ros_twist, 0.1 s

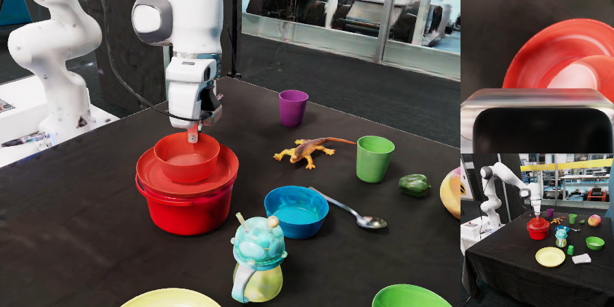R 576 -70 139, 11 -20 -97, 49 -84 23, 2. Camera 1103 -588 530, -56 66 -51, 76 65 1

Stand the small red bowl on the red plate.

twist: {linear: {x: 0.000, y: -0.003, z: -0.007}, angular: {x: 0.00, y: 0.00, z: 0.00}}
gripper: {position: 0.000}
